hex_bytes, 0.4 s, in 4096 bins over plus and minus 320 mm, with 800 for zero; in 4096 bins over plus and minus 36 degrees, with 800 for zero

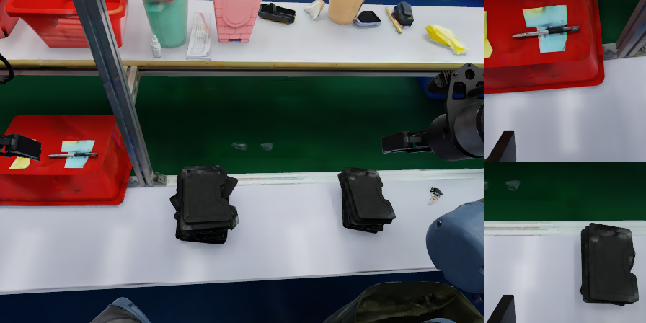R 349 465 389, -2 86 51, 100 -1 7, 88. L -395 501 365, 0 91 42, 100 1 -2, 88. Camera 904, 5 81 59, 100 -6 0

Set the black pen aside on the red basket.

8008008008008008000008B27329567016E4C5B000
